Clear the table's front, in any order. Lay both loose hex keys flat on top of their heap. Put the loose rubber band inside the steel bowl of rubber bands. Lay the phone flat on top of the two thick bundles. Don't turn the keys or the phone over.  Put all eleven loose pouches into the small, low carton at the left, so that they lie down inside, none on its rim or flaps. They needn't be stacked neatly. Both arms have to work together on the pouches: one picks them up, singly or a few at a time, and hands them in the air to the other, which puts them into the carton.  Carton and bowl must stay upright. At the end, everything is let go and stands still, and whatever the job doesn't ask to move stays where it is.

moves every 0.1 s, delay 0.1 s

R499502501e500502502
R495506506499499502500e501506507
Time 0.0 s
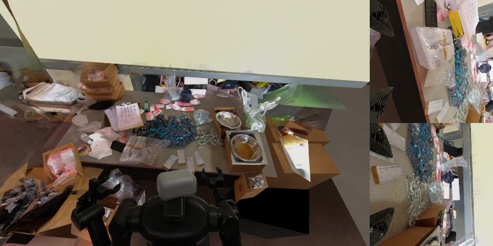C550 R550775374488527596599502512093e564749226 L382775348533556576592500460092e412758237

R489512512498498504500e503512514
R483516519498497505500e505518522
R477521525497496506500e506521530
R472524530497495506500e507524537
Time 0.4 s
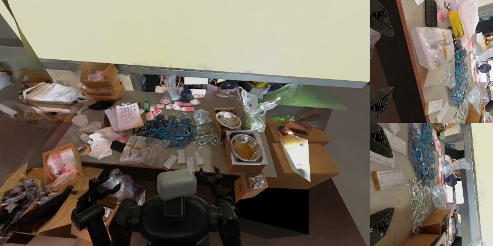C550 R545781379483529594599508515093e565754232 L382775348533556576592500460092e412758237

R467525534496494506500e508524544
R463527537495493505500e509523551
R462525541495492504500e510521557
R462525542494491502500e510517562
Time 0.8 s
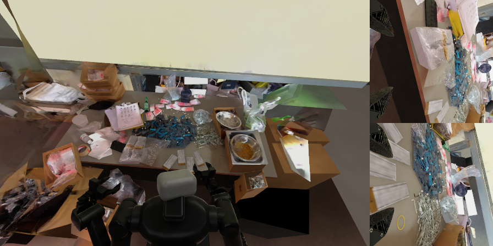C550 R531792392473534590596517522093e569763249 L382775348533556576592500460092e412758237

R465523543493491500500e510512565
R470520543493491498500e511506567
R478517543493492496500e511499568
R487515543493493493500e511493567
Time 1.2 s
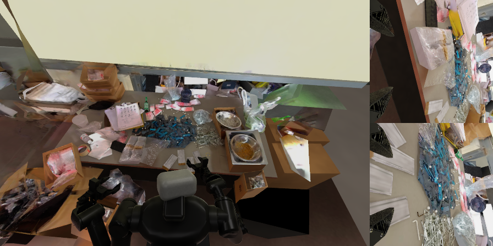C550 R518803408462544582593520532093e573767274 L382775348533556576592500460092e412758237

R497511543494494492500e511487564
R506507543494496491500e510482560
R516505541494498490500e510478555
R522499539495499490500e509475550
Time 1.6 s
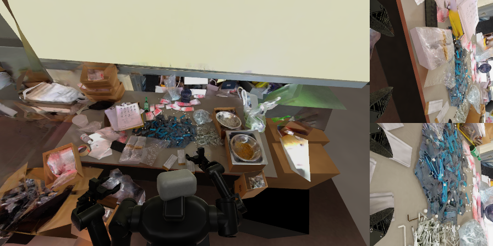C550 R517809424462556574592514537093e577762298 L382775348533556576592500460092e412758237

R528495535495501491500e509474543
R529492531496502492500e507475536
R529491527497502492500e506477530
R526491522498502493500e505480523
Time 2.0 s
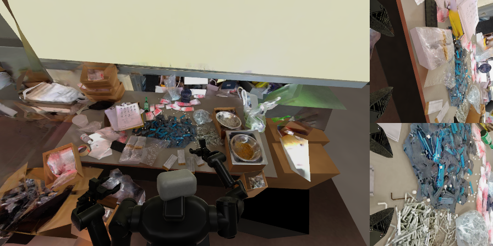C550 R528808436470565570593505535093e580752315 L382775348533556576592500460092e412758237

R520492516499502495500e504485516
R513495509499502497500e502491509
R505499503e501496504
hold
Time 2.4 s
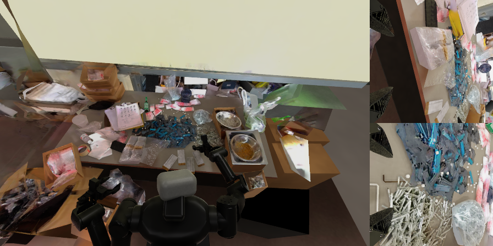C550 R534806442476568569595500533093e581747320 L382775348533556576592500460092e412758237

hold
hold
hold
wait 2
R499502501500500500460
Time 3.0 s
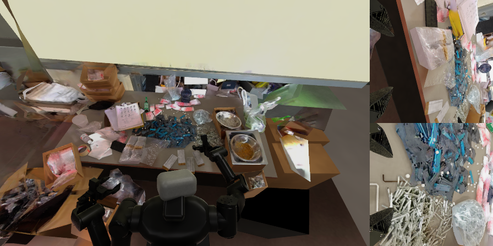C550 R535806442476568569595500532093e581747321 L382775348533556576592500460092e412758237

R498505502500500500460
R497505501500500500460
R497506500500500501460
R498507500500500500461
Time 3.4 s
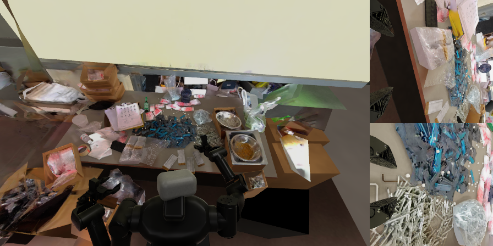C550 R534807442477568569595500532051e580747321 L382775348533556576592500460092e412758237

R498508498499500500471
R497508498499499500483
R498508499500499500494
R499507499
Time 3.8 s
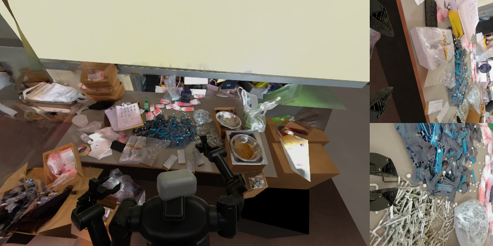C550 R534809443477568569595500532018e579747321 L382775348533556576592500460092e412758237

R498507499
R498509498
R498509498
R499509498
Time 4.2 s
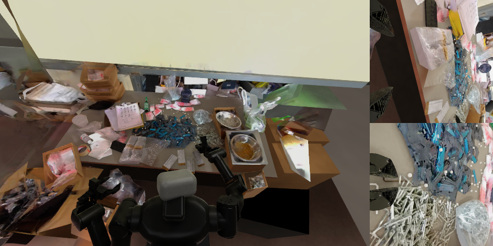C550 R534811443477568569595500532017e579748321 L382775348533556576592500460092e412758237

R499509499
R498508498
R498508498
R498509498
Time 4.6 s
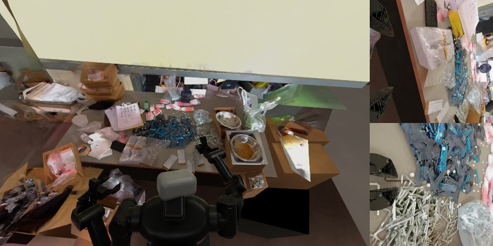C550 R534814443476568570595500532017e578748321 L382775348533556576592500460092e412758237

R499510497
R500500500500500500500
R500500500
hold
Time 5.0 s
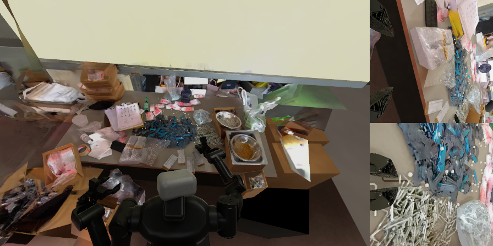C550 R534814444476567570595500532017e578749321 L382775348533556576592500460092e412758237

hold
R499503499500500500483
R499505499500500500483
R500505499500500500489
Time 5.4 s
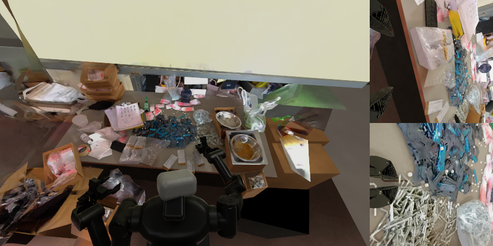C550 R534813444476567571595500532007e578749321 L382775348533556576592500460092e412758237

R499505498
R499502494
R499499490
R500498485
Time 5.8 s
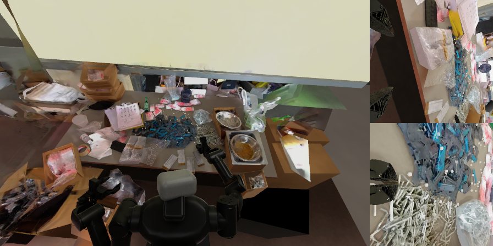C550 R534813444476567571595500532002e578749321 L382775348533556576592500460092e412758237

R500498484
R499482488
R499467492
R499450501
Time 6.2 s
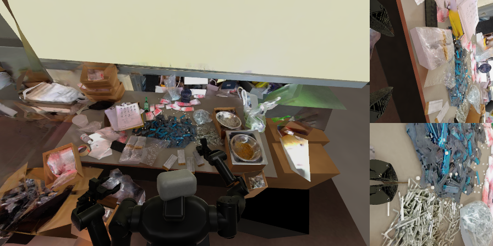C550 R534810437477568569595500532002e582749317 L382775348533556576592500460092e412758237

R500446503
R499463504
R500484504
hold
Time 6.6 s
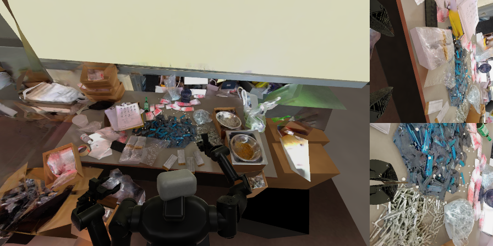C550 R534794438476567571595500532002e584746319 L382775348533556576592500460092e412758237

hold
R501501501e500499501
R507502508500502501498e498498504
R515504519500504501498e495496508
R522506527500505501498e492495513
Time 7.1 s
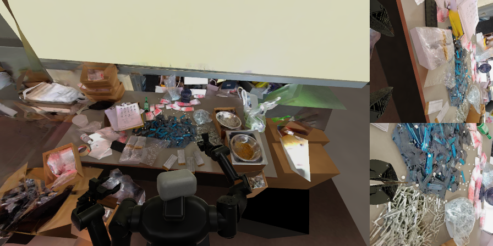C550 R536795440477567571595501530002e584745320 L382775348533556576592500460092e412758237

R527507531500506501498e490493516
R532508533500507501498e489491518
R535509533500507501498e487489519
R536510531500507500498e487487520
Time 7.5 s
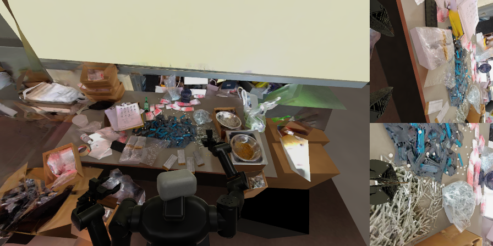C550 R548799453482567573598502522002e580743326 L382775348533556576592500460092e412758237

R535510526499506500498e486486520
R532510522499505499498e486486519
R530508518499504499498e487486517
R525507512499503499498e489487514
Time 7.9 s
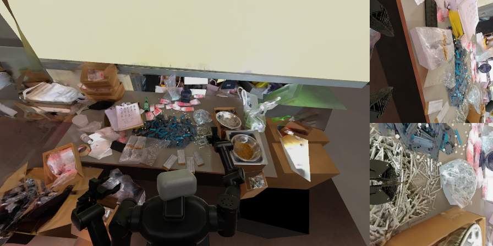C550 R561803463489567573599502514002e575737333 L382775348533556576592500460092e412758237

R520506508e492489511
R514504505499502499498e493491509
R509503503e495494506
R501499502e498497503
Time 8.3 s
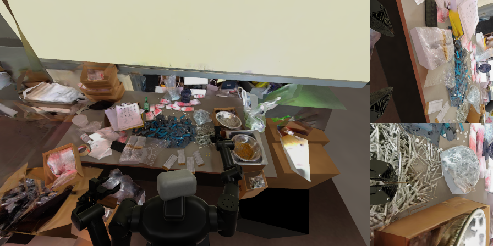C550 R569806466492568572599500511002e571733337 L382775348533556576592500460092e412758237

hold
hold
hold
hold
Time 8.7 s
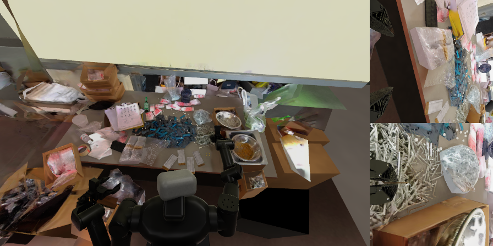C550 R569805466492568572599500511002e571733338 L382775348533556576592500460092e412758237

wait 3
R500504500
R500507500
R500509500
R499507501
R499503501500499500518
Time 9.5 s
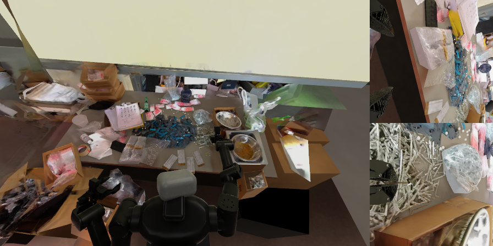C550 R569808466492568572599500510002e569733339 L382775348533556576592500460092e412758237

R499501501500499500518
R500499501500500500515
R499499500500500500506
hold
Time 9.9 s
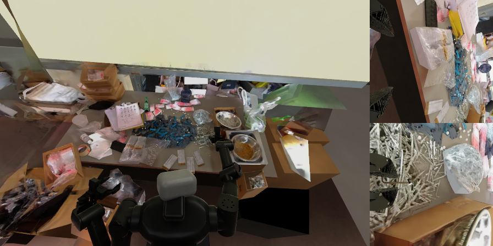C550 R569809466492569572599500511018e569732339 L382775348533556576592500460092e412758237

hold
hold
hold
R501476501500500500540
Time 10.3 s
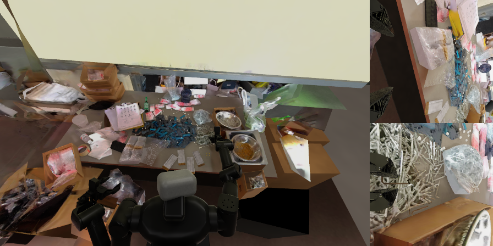C550 R569809466492569572599500511019e570732339 L382775348533556576592500460092e412758237

R501453500500500500540
R500434505503500500540
R498436504502499500526
R498461503501499500514
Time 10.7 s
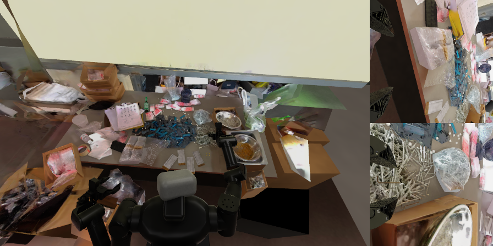C550 R569792465492570571599500511061e576731337 L382775348533556576592500460092e412758237

R500481505502500500506
hold
hold
hold
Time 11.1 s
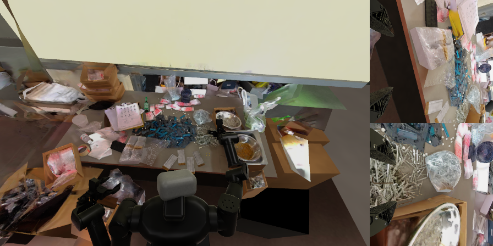C550 R570785466492569572599500511071e578729337 L382775348533556576592500460092e412758237

hold
R497504498e501505497
R491515493502498499500e505515489
R482530483504495499500e509528477
R474544469504493498500e513537465
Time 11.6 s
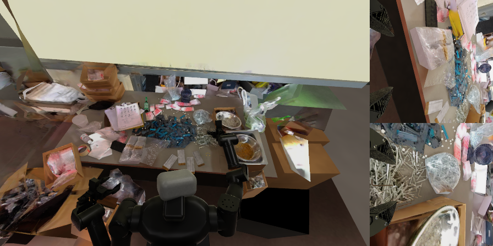C550 R567787465491566575599499513071e579733334 L382775348533556576592500460092e412758237

R465549458504492499500e514539457
R457546451504491501500e514535454
R457540447503492503500e513529455
R463530452501494503500e510521462
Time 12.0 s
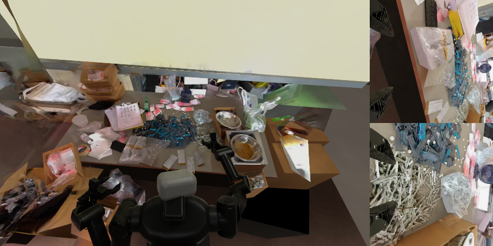C550 R553803450483560578597498523071e584746319 L382775348533556576592500460092e412758237

R476519467500496502500e506512476
R489507486e503504490
R499502497
hold
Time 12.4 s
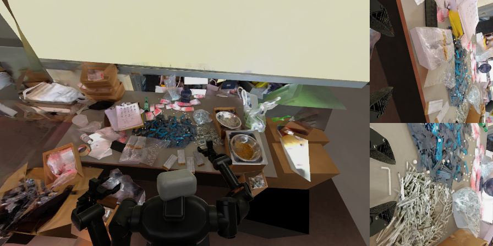C550 R545809439478559577596501527071e587751310 L382775348533556576592500460092e412758237

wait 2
R500503499
R500505497
R501506496
R501508497
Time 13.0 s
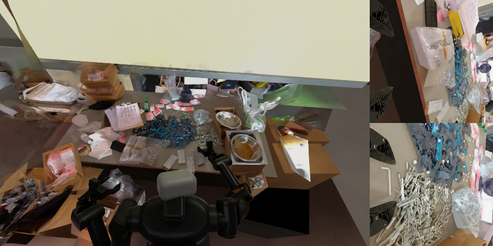C550 R544810439477559578596501527071e587751309 L382775348533556576592500460092e412758237

R500508499
R500507498
R499508498
R500508499
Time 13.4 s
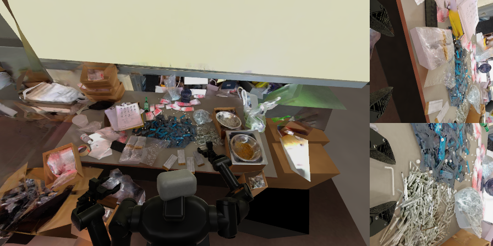C550 R545812438478559578596500527071e586752309 L382775348533556576592500460092e412758237

R499508498
R499508498
R499509499
R500508499
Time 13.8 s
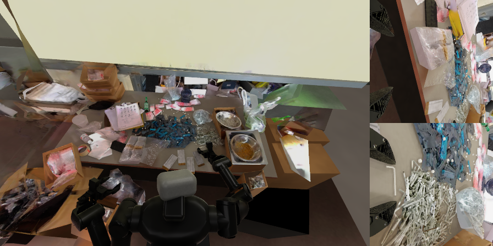C550 R545814438478559578596500527071e586752309 L382775348533556576592500460092e412758237

R499508499
R499510498
R499510497
R500500500500500500500
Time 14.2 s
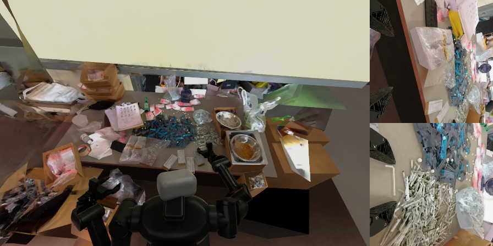C550 R545815439478557579596500527072e585753309 L382775348533556576592500460092e412758237

hold
hold
hold
R500502500500500500474
R500503500500500500474
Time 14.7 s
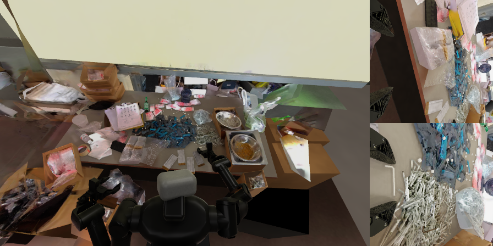C550 R544815439478557579596500527070e585753309 L382775348533556576592500460092e412758237

R500503499500500500479
R500504498499500500489
R500486498499500500489
R500468498499500500489
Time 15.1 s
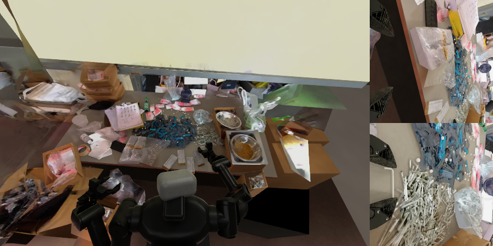C550 R544814439478557579596501527058e585752309 L382775348533556576592500460092e412758237

R501471502
R500485504
hold
hold
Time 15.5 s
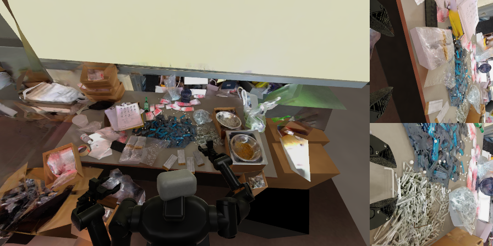C550 R545806439478558579596501527058e587751310 L382775348533556576592500460092e412758237

hold
R502499505500501500490e498500503
R509499517501504500490e491500511
R517498532501508500490e483499520
R521496542501511500490e475497529
R520495546501512500490e470493534
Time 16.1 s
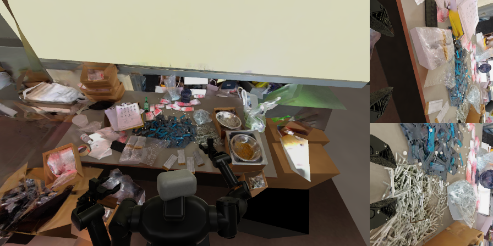C550 R549807447483557580598501520058e582750314 L382775348533556576592500460092e412758237

R515496544500512500490e467490535
R509498538499510500490e467487534
R503497531499508500490e470485530
R500498521499506500490e477486523
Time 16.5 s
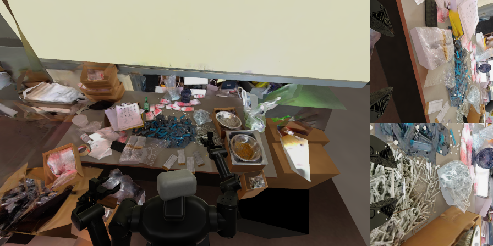C550 R554807463496558581600500505058e570747327 L382775348533556576592500460092e412758237

R499498512499504500490e485491514
R500499506e493495506
R501499502
R501499501
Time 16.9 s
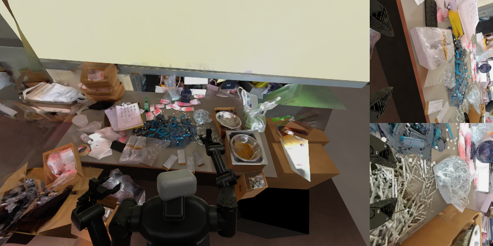C550 R553807467499559581600500500058e565744332 L382775348533556576592500460092e412758237

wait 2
R501502500
R501506500
R500509500
R499509500
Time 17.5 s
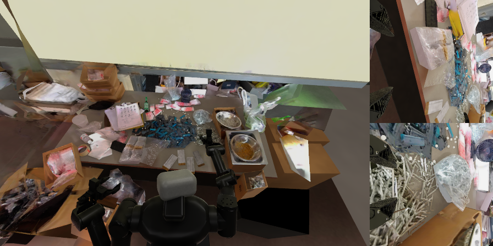C550 R554808467500559581600500500058e564744332 L382775348533556576592500460092e412758237

R499504501500499500514
R500501501500499500513
R500500500500500500510
hold
